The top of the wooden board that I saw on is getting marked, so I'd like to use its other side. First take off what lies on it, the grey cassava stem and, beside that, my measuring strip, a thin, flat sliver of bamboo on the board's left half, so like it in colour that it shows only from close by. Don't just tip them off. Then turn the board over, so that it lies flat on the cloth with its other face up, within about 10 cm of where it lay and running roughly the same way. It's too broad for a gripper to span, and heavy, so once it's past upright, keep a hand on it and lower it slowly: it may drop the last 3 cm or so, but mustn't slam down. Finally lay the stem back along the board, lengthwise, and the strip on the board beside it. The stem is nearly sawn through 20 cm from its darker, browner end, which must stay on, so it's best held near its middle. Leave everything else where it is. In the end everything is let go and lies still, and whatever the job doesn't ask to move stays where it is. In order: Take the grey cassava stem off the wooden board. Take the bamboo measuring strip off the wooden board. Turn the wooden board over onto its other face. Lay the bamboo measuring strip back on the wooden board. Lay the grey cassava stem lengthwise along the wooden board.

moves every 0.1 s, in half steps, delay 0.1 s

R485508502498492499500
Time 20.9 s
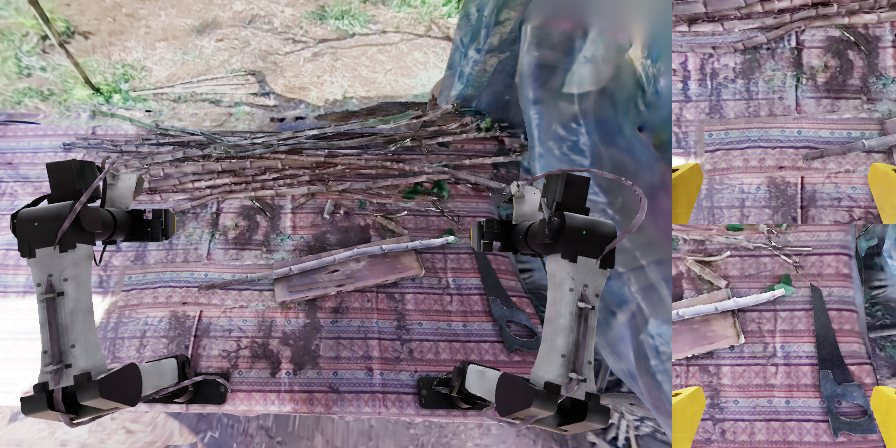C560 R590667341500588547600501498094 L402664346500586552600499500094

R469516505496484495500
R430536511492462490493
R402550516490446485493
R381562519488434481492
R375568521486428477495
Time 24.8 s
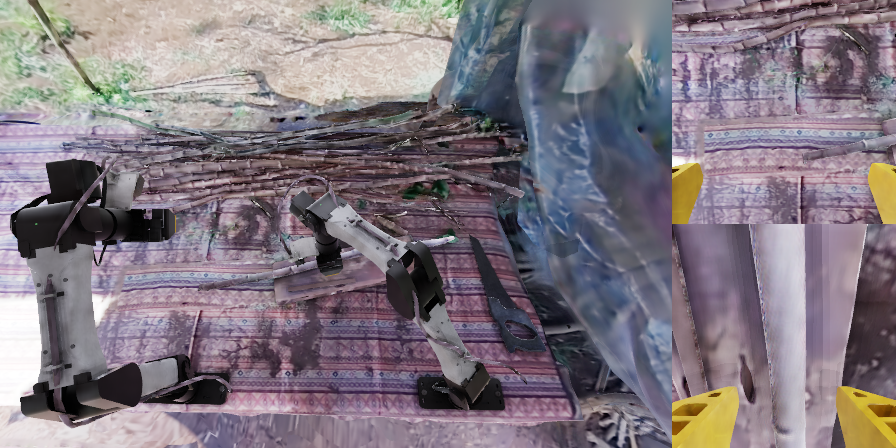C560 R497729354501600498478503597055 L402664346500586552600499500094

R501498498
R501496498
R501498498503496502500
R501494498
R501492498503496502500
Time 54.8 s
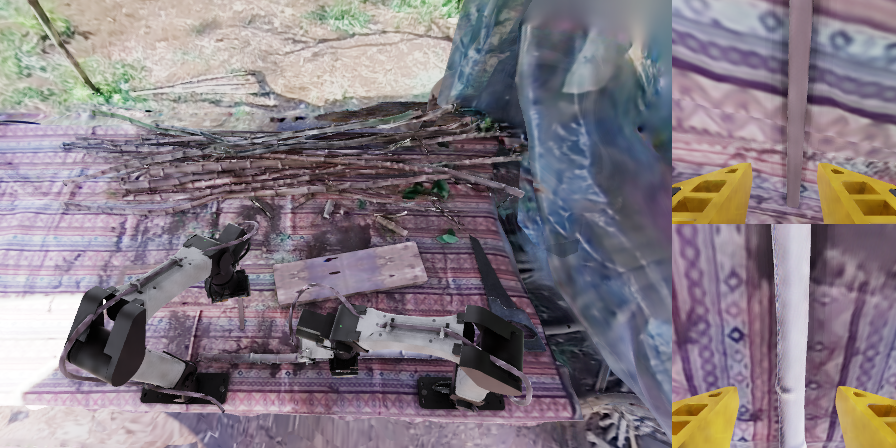C560 R506730293497600499495501600054 L436732330499600498598501520036

R508512502500500493500
R506508501
R503504502
hold
hold
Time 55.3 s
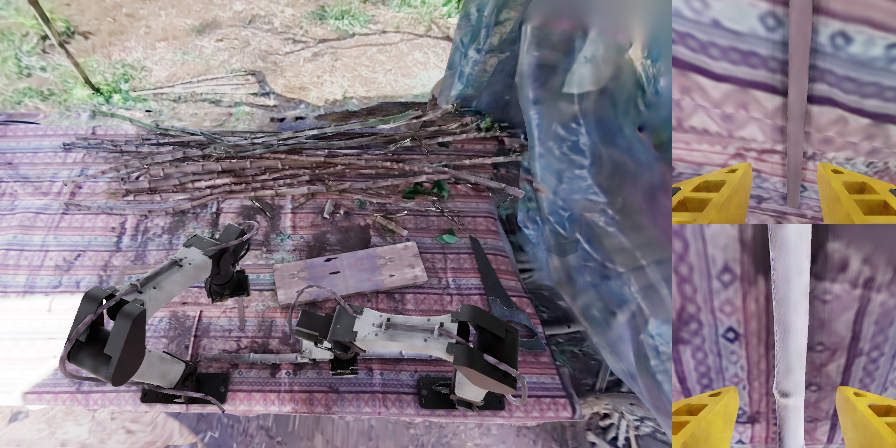C560 R507732293500600499495501600054 L436732330499600498598501520036

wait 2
R502504501 L503504499
R503508502 L504510498
R506510501 L504514498
R503514502 L507516500
R499514502 L509518501
R499514502 L510518499498500499500
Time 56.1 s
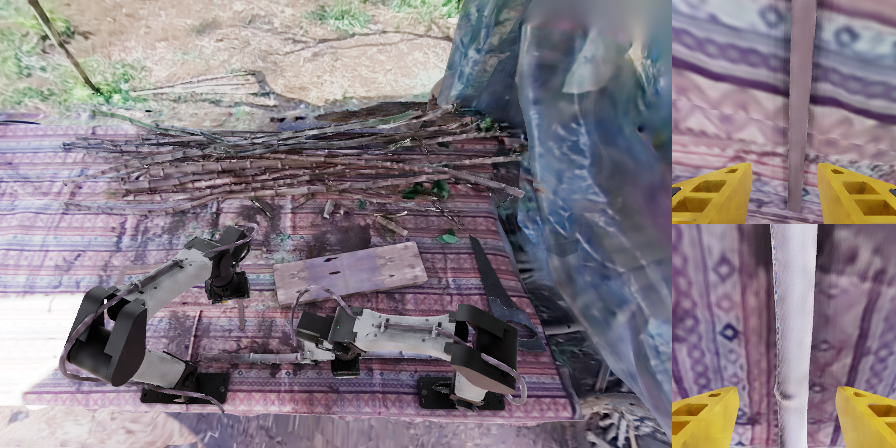C560 R508734292501600499495501600054 L436734329499600498598501520036

R499514502 L508520498
R498516503 L507520500
R498514503 L508518498
R499508502 L508518498
R498504503 L507520500
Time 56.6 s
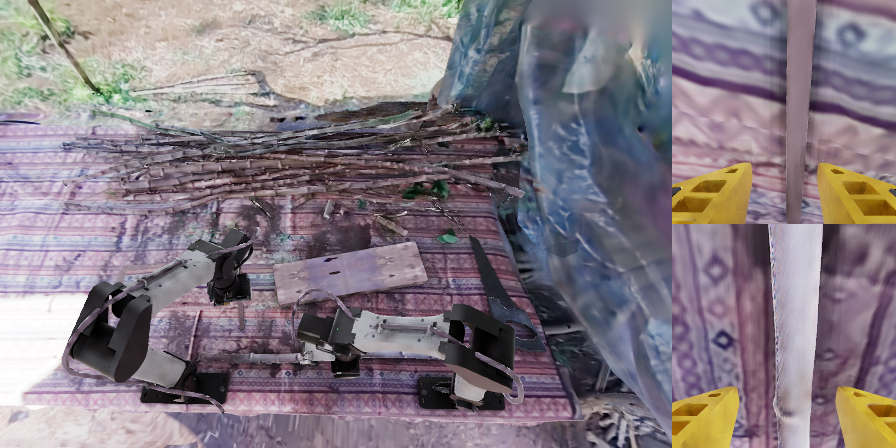C560 R508736292501600499495501600054 L436737329499600498598502520036

R496502502 L505518499
R496502502 L505520499
R498502503 L507520500
L505518499
L505518499
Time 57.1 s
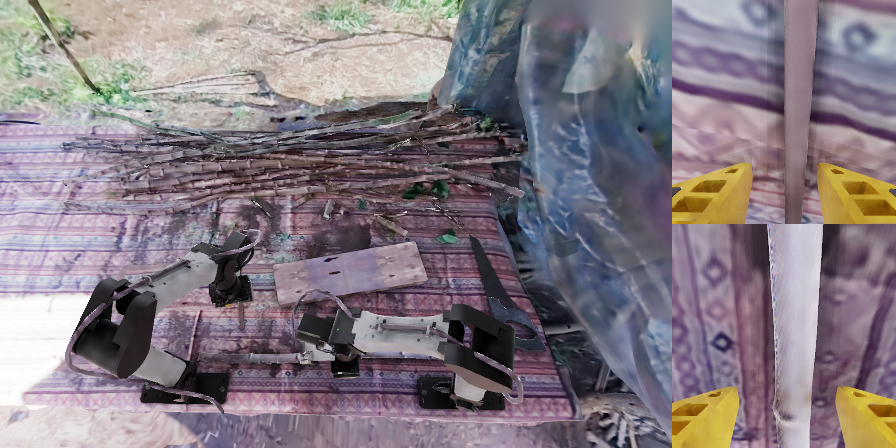C560 R508737292501600499495501600054 L436740329499600497598502520036

L507520500
L507520500
R500500500 L500500500500500500500
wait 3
R500506500500500500493 L502500501500500500493
R500512500500500500493 L502500501500500500493
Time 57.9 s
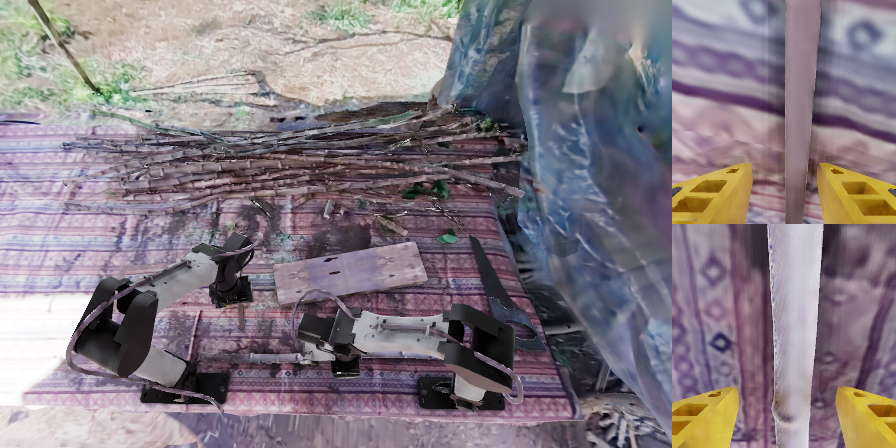C560 R508737293500600499494501600053 L436740329499600498598502520034

R500510500500500500486 L502500501500500500486
R503506499499500497486 L502500501500500500486
R501502498499500497486 L502500501500500500486
R501502498500500500486 L502500501500500500489
R500494500500500500486 L502494501500500500492
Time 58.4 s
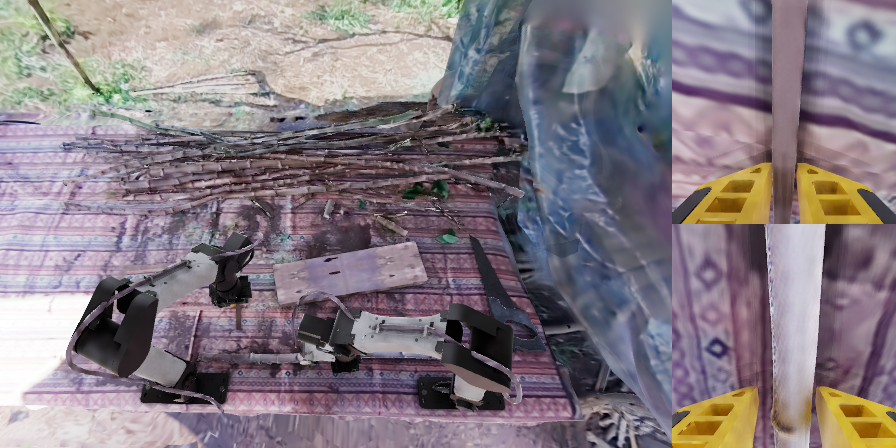C560 R508738293500600499494501600025 L436740329499600498598502520011

R500488500500500500486 L502488501500500500493
R499482497498500499488 L501482503501500498495
R497476498499500502489 L503476507503500499495
R494476499499500502493 L505478508
R493476500501500503493 L506478513507500497490
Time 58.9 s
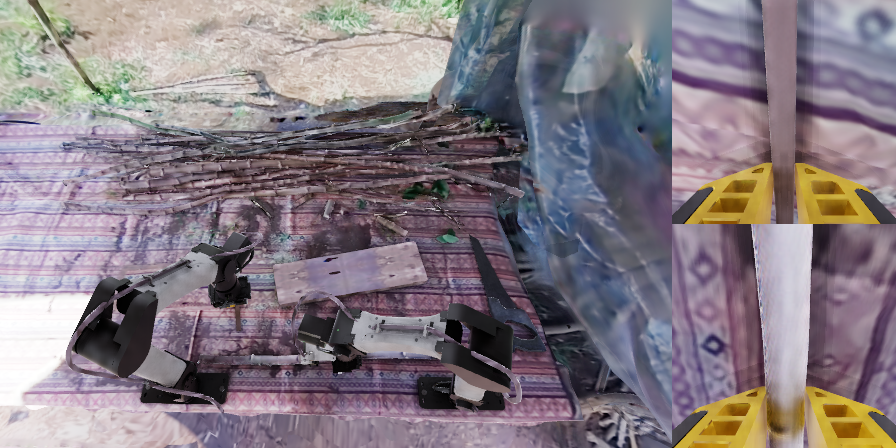C560 R508738293501600500494500600018 L436740328498600496598503520011

R493478500501500503493 L508480514507500497490
R491478499 L508480514507500497490
R491478499 L509480517508500495490
R491478499 L509480517508500495490
R490482501 L506484513507500497490
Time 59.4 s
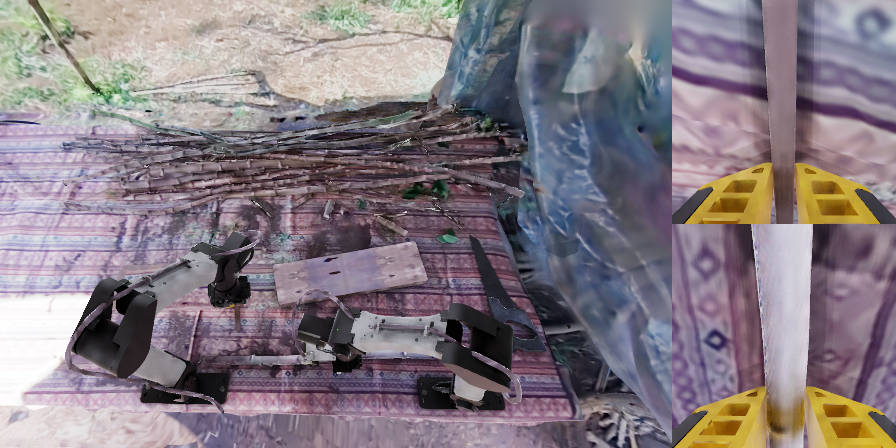C560 R509737293503600499494501600018 L436738329498600497598502520011

R490484501501500505490 L505492508
R490488501501500505490
R487490502501500505490
R489490503
R492492502
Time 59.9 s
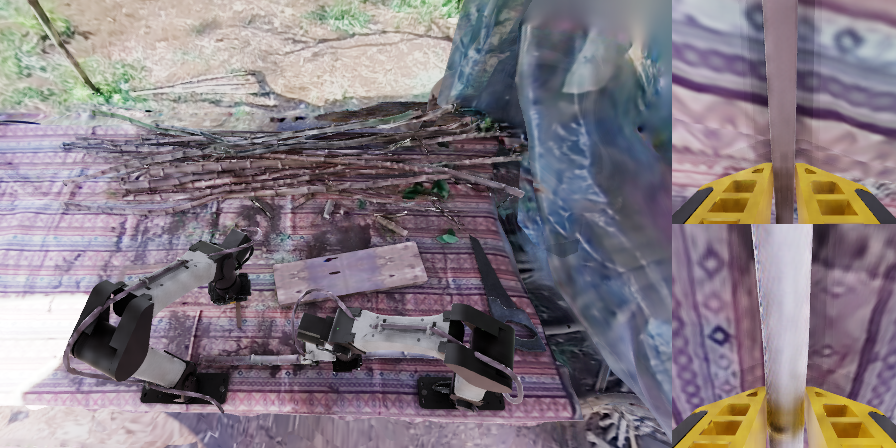C560 R508736293502600499494501600018 L437737329499600499598501520011

R496496500
hold
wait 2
L506480501500508500490
L511462504500514500490
L528436515501534498490
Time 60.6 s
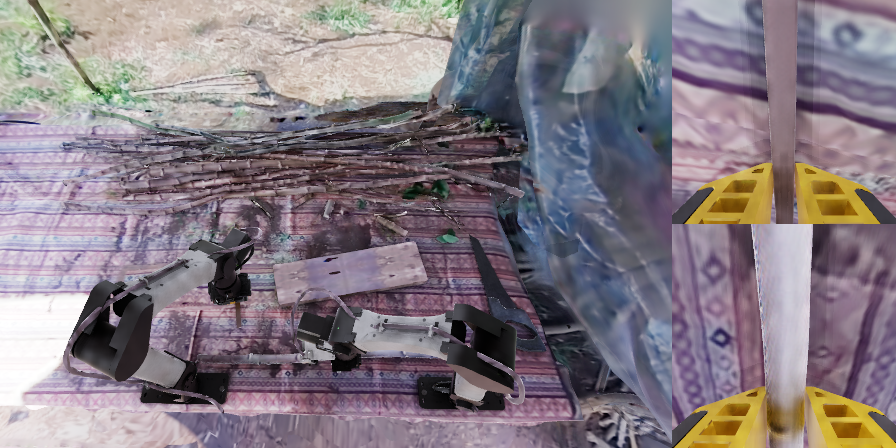C560 R508735293501600500494500600018 L437735329498600497598502518011

L544418524504552498490
L564438534505570496490
L575468538505582496490
L579500531497588501490
L580516527495590504490
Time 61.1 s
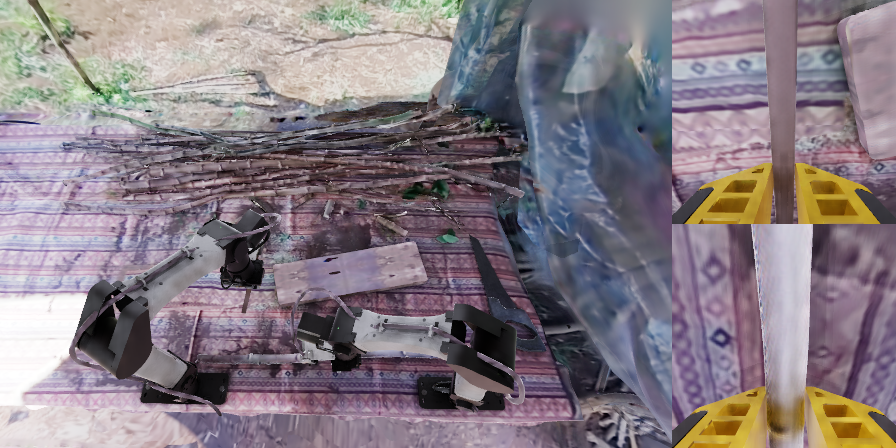C560 R508735293501600500494500600018 L449722335500600501599500484011

L582516531495592504490
L583514533496594502490
L583514533496594502490
L581516532496594502490
L584518532496596502490
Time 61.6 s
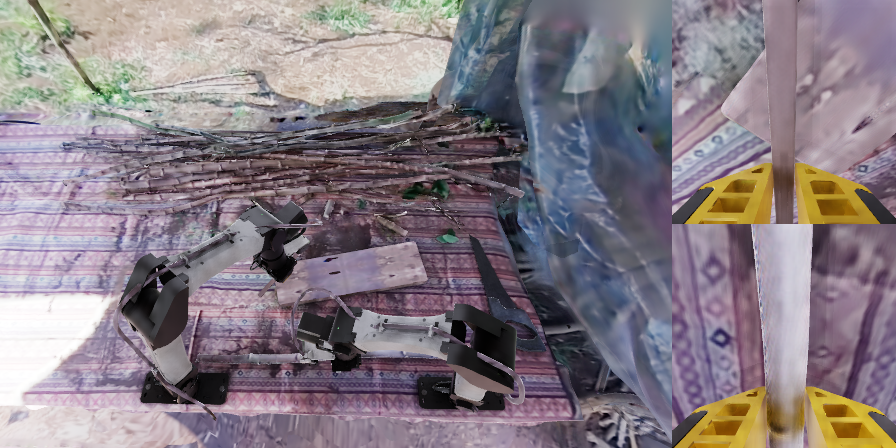C560 R508735293501600500495500600018 L469723343500600501571501429011

L584518532496596502490
L577524530496590502490
L570530528496584502490
L545542518496562502490
L525552508496544502490
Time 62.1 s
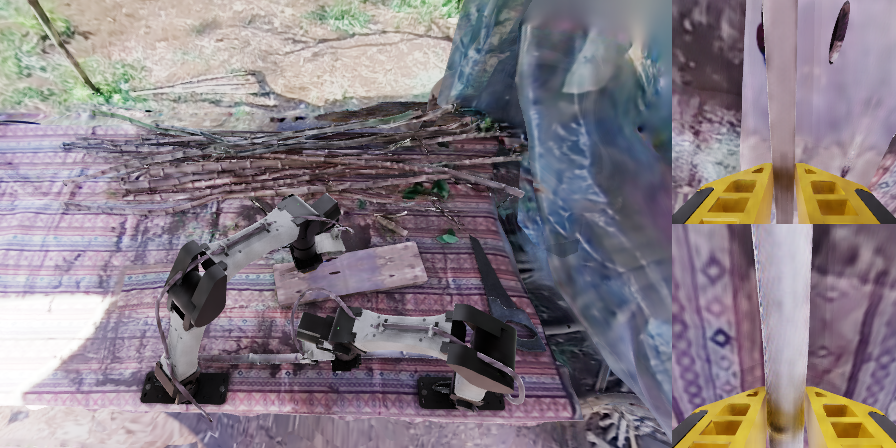C560 R508735293501600500495500600018 L484724349500600501530501405011

L508548502495526504490
L503540502496516502490
L500532500496510502517
L499528497496508502517
L496528495495506504513
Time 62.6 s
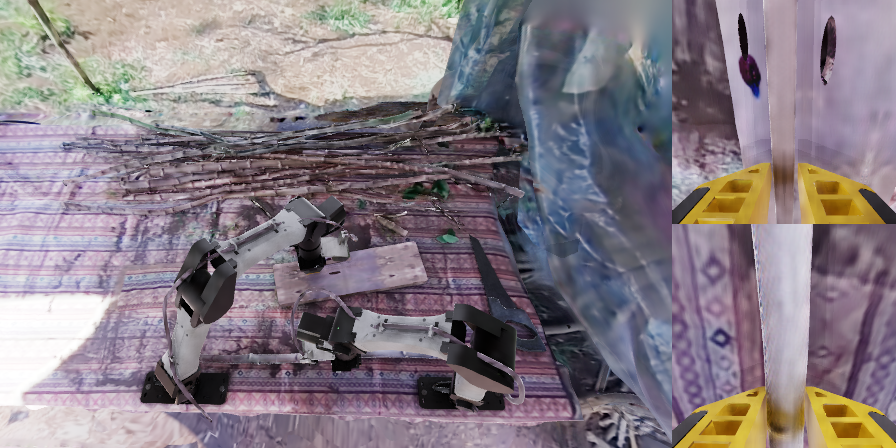C560 R508735293501600500495500600018 L486727350500600501518501402020

L496528495495506504500
R501486510500498500490 L492510493495504504500
R500470519 L488488493496502502500
R498444546499492502490 L458454489
R497426571500488504490 L433428487
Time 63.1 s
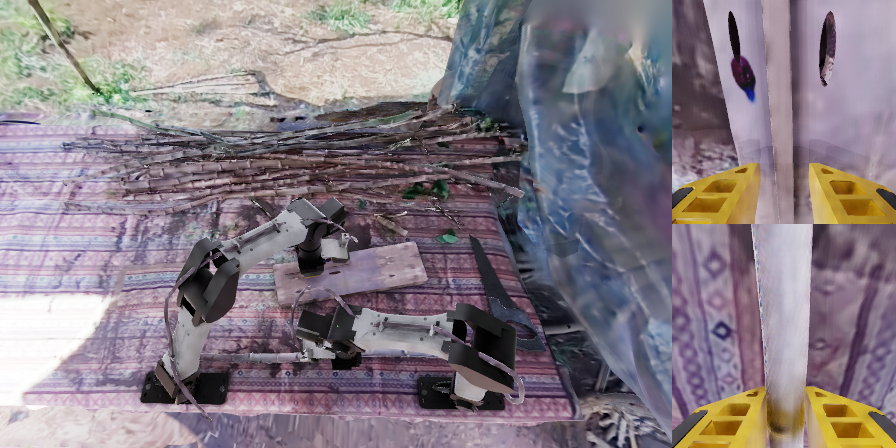C560 R509731295503600498495502600018 L485729349497600498515499401026

R495440609503482507490 L392412482
R496464631503476507490 L362404485507500492500
R502492648501472503490 L346414480506500494500
R510518653499468495490 L347428475
R512532647497466493490 L380448479
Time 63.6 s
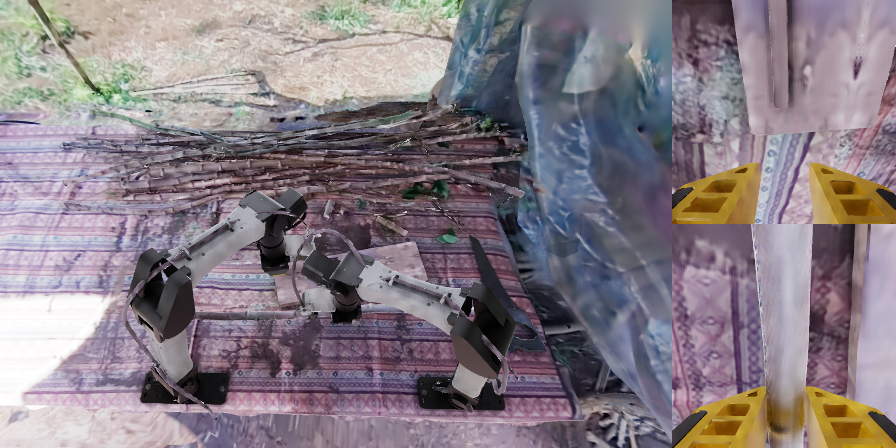C560 R507721320497600501492499600018 L462716346498600499517499401026

R510534639497466493490 L410460483502506497500
R507540597498470496490 L452474487501506498500
R507550558498476496490 L474482489
R505546522496480495490 L488486493
R500538512498486496490 L490486494
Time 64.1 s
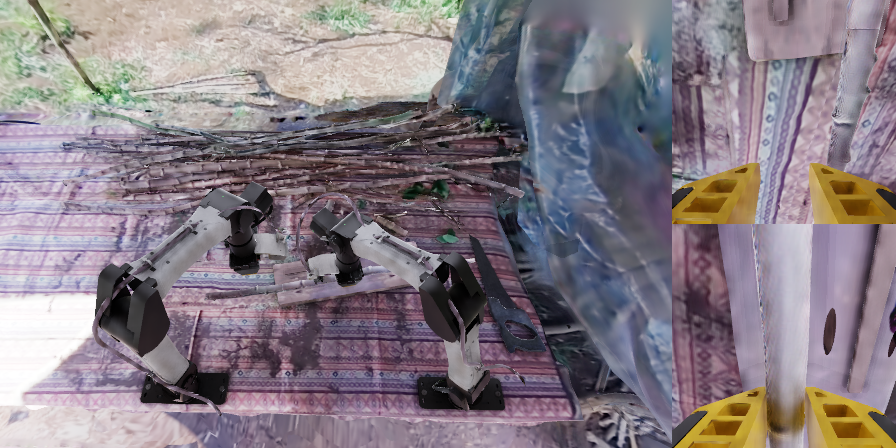C560 R509726341499600500480500598018 L449711344498600499515499401026

R502528508497492498526 L490486494
R502522508498494499526 L490486494
R504522505497496498517 L491488495
R504522505 L495492497
R507504504 L498498496
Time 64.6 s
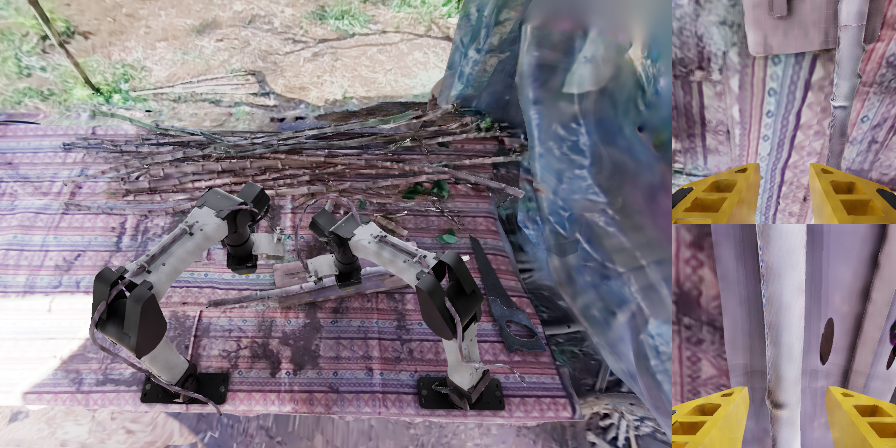C560 R508728342499600500476500597043 L448709343499600500515500401026

R507484504
R517448506
R529422506
R533424511
R535432512
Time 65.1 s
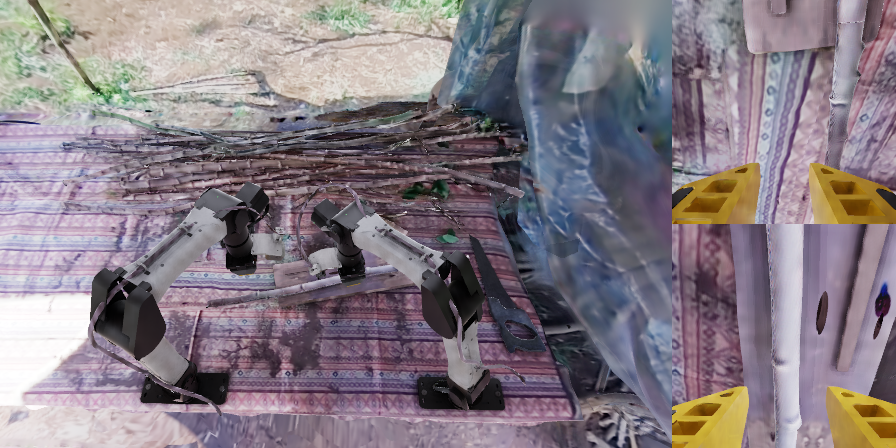C560 R511719343502600497477503597043 L447710343499600499515499401026

R524454507503496502500
R512474503
R507488500
R507492497
R507492497
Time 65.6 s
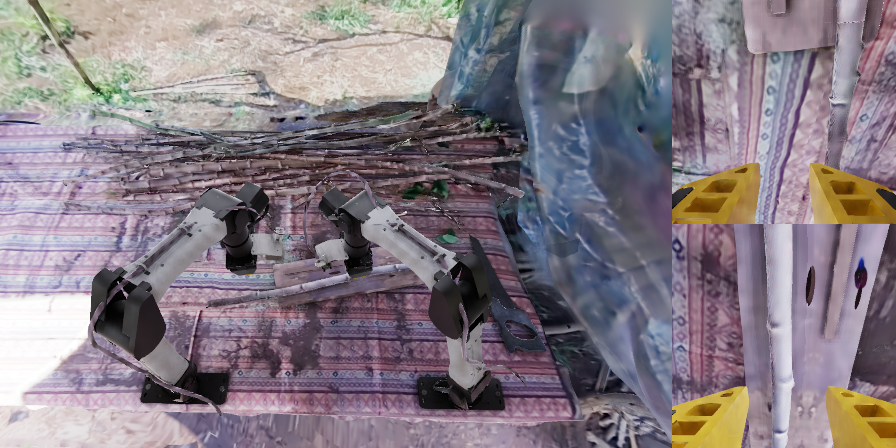C560 R514713344500600498476502597043 L447710343499600499515499401026

R505492499
R505494499
R504496500
R504500500
R503504499
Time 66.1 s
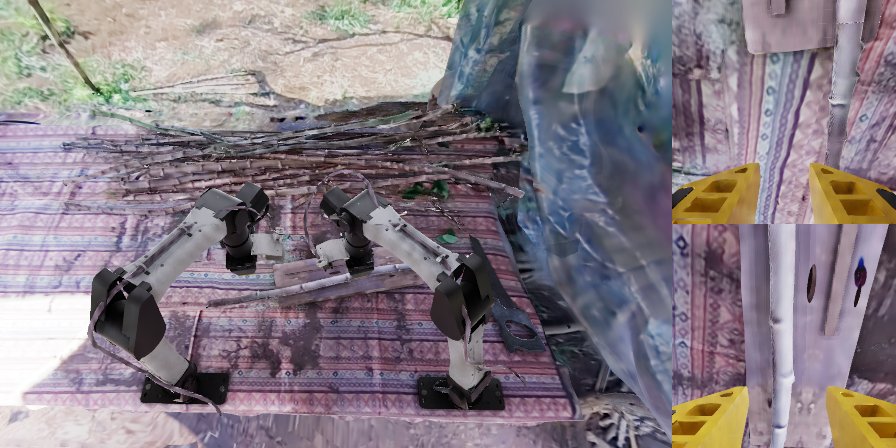C560 R514711344500600499475501597043 L448710343499600499515499401026

R501504498
R501504498
R501504498
R501504498
R501504498
R501504498
R501504498
R501504498
R503504499
R501504498
R501504498
R501504498
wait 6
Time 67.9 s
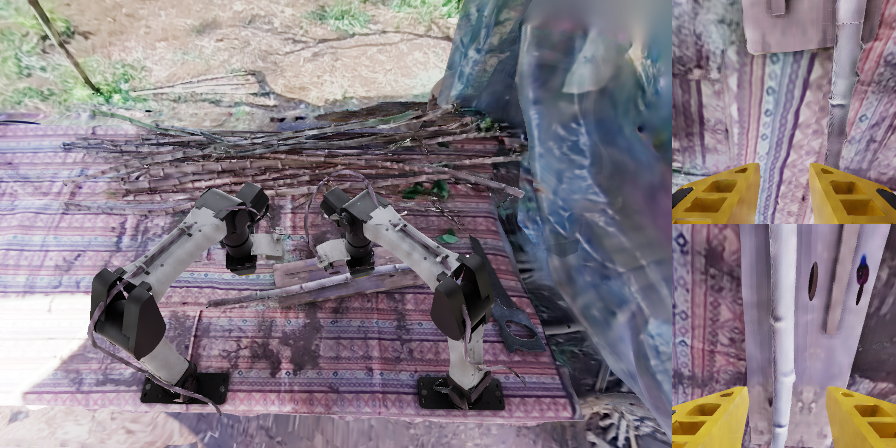C560 R515712344500600499475501597043 L448710343499600499515499401026

hold
hold
hold
hold
hold
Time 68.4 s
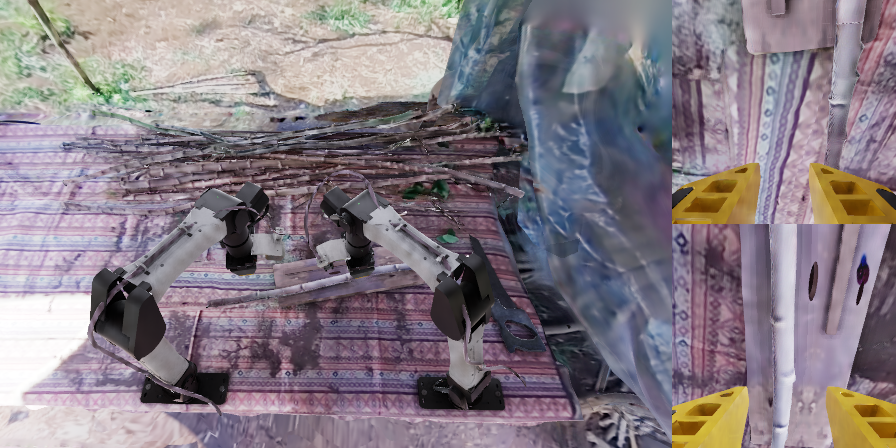C560 R515712344500600499475501597043 L448710343499600499515499401026

hold
hold
hold
hold
hold
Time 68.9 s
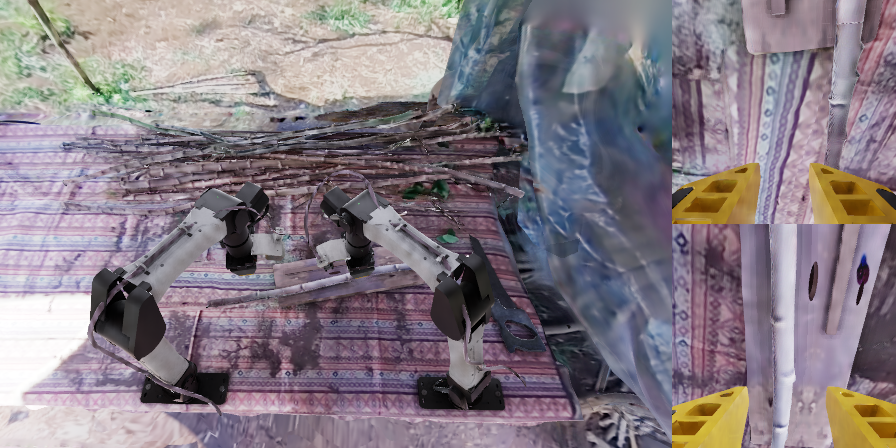C560 R515712344500600499475501597043 L448710343499600499515499401026

done
